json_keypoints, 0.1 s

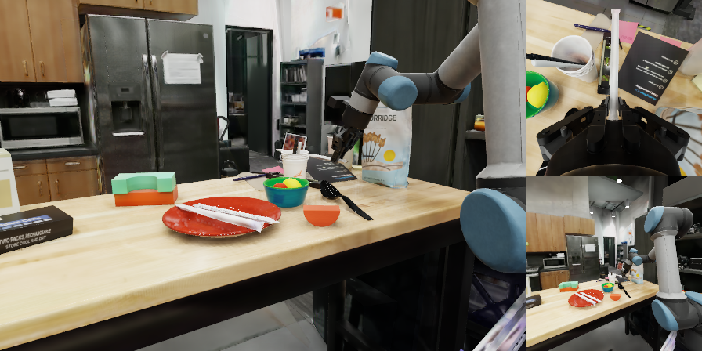R 611 -178 95, 42 5 -91, 11 -99 -1, 17. Camera -35 723 292, 71 -66 -23, -68 -73 -1
{"arm": {"points": [561.5, -183.9, 203.7, 609.5, -159.4, 94.9, 613.4, -196.2, 94.6]}}

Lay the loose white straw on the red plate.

{"arm": {"points": [562.2, -184.7, 230.6, 610.8, -160.6, 122.0, 614.7, -197.4, 121.9]}}
